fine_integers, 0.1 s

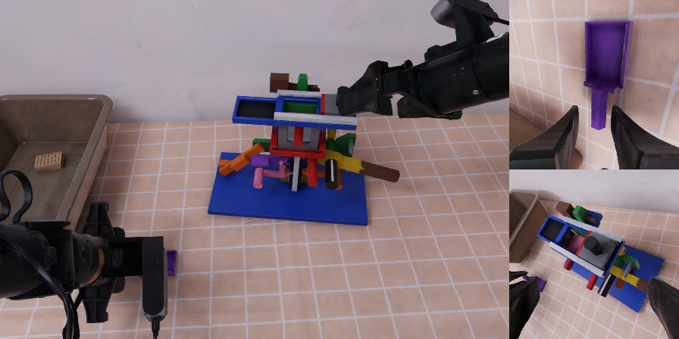R 415 -125 224, 46 58 -67, 41 -81 -42, 99. L 326 223 28, 51 4 -86, -86 -4 -51, 30. Camera 14 18 543, 68 2 -73, -1 -100 -3
41491,-12489,22351,-24335,-3671,-7948,9931,32645,22336,2834,-19625,18595,-4957,3042

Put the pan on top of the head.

41490,-12489,22350,-24349,-3661,-7939,10035,32570,22113,2463,-19623,18741,-4992,396
